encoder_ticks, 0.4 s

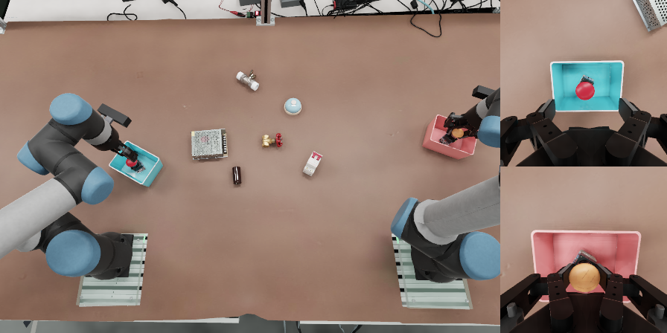R joints -214 -86 132 -137 -90 -11, 410 -643 82, 1 0 -100, -40 -92 0, 32. L joints -216 -113 139 -117 -90 -7, 313 471 158, 0 0 -100, -48 -88 -1, 85. Camera -28 33 1042, 31 3 -95, 1 -100 -3
-390,1074,3551,492,1026,1925,32,-404,768,3632,721,1027,1968,85

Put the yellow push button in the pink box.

-390,1085,3554,480,1025,1924,0,-404,768,3632,721,1027,1968,85
